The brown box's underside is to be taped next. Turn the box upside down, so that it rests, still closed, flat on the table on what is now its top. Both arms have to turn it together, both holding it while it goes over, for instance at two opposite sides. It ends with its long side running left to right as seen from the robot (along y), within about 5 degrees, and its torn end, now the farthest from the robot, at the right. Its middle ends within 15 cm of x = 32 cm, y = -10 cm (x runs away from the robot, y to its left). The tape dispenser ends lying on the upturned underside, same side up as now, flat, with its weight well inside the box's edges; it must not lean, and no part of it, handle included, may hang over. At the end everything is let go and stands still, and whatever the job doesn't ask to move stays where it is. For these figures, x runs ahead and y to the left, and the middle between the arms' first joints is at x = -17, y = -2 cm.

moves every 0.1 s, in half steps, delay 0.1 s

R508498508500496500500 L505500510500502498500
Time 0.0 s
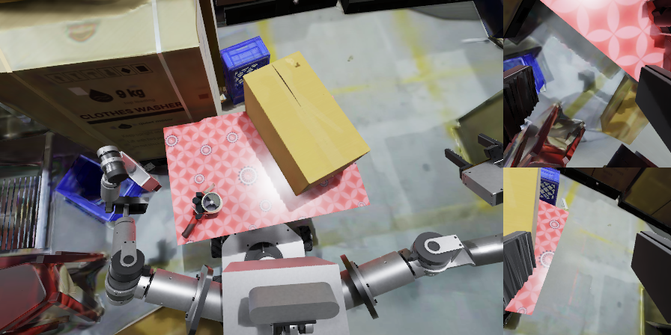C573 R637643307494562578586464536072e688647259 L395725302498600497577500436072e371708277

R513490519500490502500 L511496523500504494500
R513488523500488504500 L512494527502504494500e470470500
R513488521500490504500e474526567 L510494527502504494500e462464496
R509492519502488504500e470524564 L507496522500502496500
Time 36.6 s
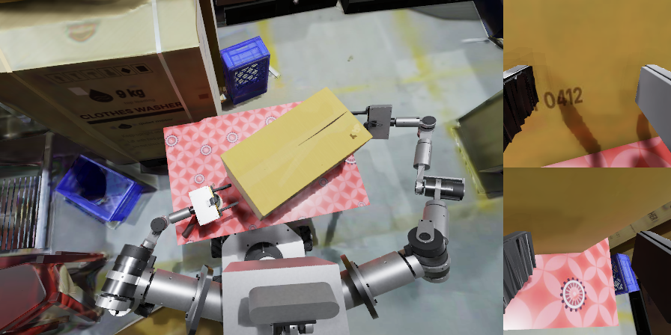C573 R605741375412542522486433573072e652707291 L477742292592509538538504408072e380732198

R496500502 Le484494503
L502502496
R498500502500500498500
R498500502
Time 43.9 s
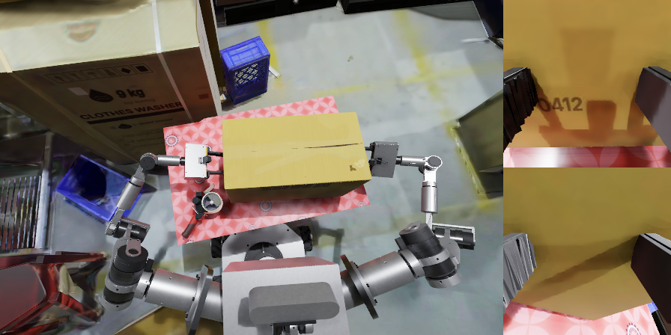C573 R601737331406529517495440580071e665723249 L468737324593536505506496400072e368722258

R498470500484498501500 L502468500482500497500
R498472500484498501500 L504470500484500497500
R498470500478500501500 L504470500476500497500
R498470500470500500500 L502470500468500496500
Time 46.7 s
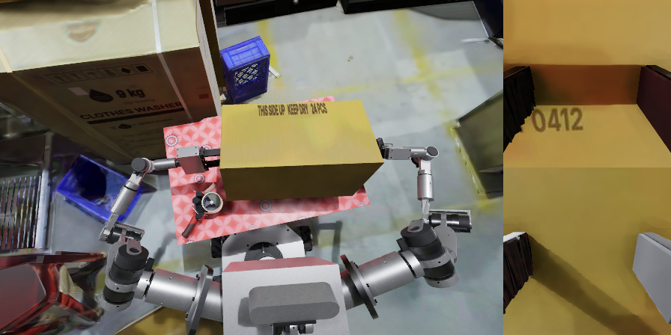C573 R600718331400497502498590544071e663721260 L469719326599503514500403523072e363721252

R500506498466512502500 L500504492466490502500
R500506496466510502500 L500504496466490502500
R500506496466510502500 L500506496466492504500
R500508498464510500500 L502506494464492504500
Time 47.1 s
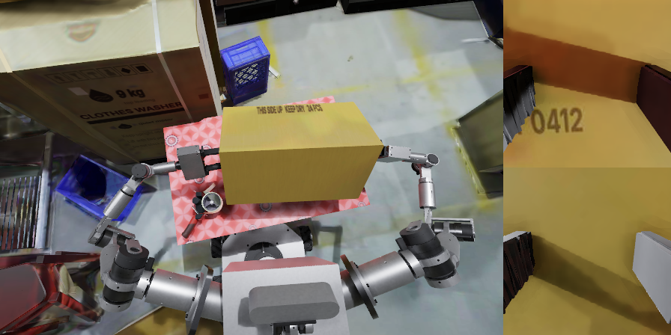C573 R600719332401497513499598518071e665722252 L469720326597510521498412548072e357715250

R500510496464508498500 L502506494464494504500
R498510496466508498500 L502508496466494504500
R498510496466508498500 L502508498466494506500
R500512496464508498500 L500510496464496504500
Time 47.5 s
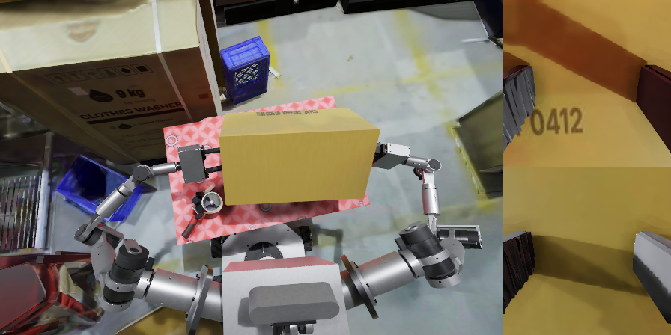C573 R601721332402502521500600490071e668720246 L469722325596519523497429570072e352707253

R500514496464508496500 L500510496464496504500e491470521
R498514494464504496500 L502512498464498504500
R498516496464504496500 L502512498464498504500
R498518498464504496500 L502514500464498502500
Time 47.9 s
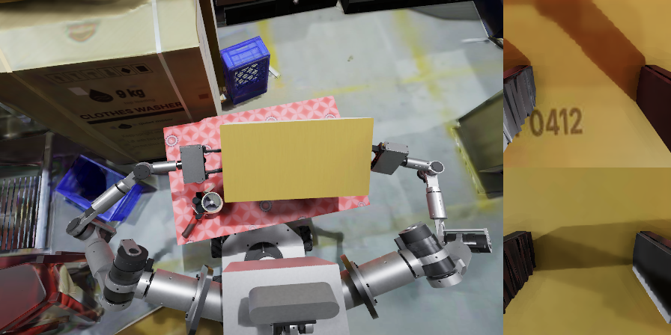C573 R601725332404512525502593463071e672717243 L469725325594528519496452587072e350700257

R498520496464504496500 L502520498464498502500
R500522498466502496500 L504520500466498502500
R498524498468500496500 L504522498466500500500
R496516498480500499500 L502514500478500499500
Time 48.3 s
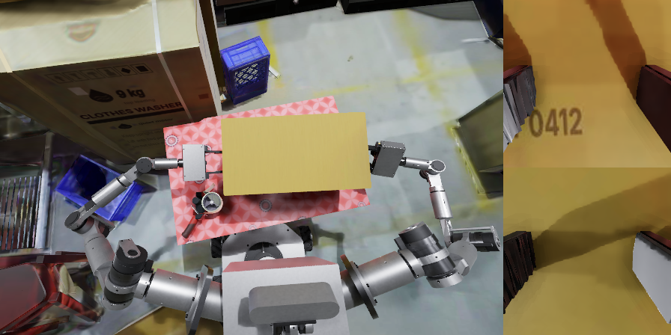C573 R601731331405522523503577437071e675713243 L468731324593534511496480598072e351697262

R498516498488500499500 L504514500486500499500
R498516498488500499500 L504516500486500499500
R498516498488500499500 L502516498486500499500
R498514500488498499500 L502514498488500499500
